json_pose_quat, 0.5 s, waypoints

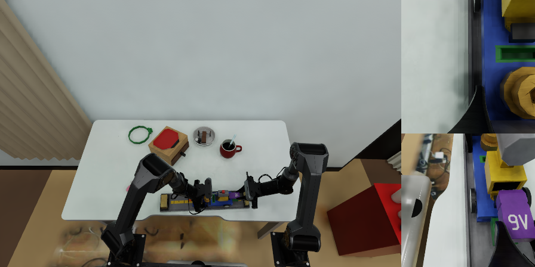R 224 -151 65, 1 76 -65, 100 1 2, 26. L 217 7 30, 2 -50 -87, -100 -3 -1, 60. Camera -110 18 1065, 57 1 -82, 0 -100 -1
{"right": {"position": [0.224, -0.151, 0.065], "rotation": [0.289, -0.636, -0.649, -0.300], "gripper": 0.026}, "left": {"position": [0.217, 0.007, 0.030], "rotation": [0.176, 0.694, -0.672, 0.188], "gripper": 0.060}}

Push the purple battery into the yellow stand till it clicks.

{"right": {"position": [0.221, -0.136, 0.066], "rotation": [0.293, -0.635, -0.647, -0.303], "gripper": 0.001}, "left": {"position": [0.218, 0.005, 0.031], "rotation": [0.177, 0.694, -0.672, 0.189], "gripper": 0.019}}
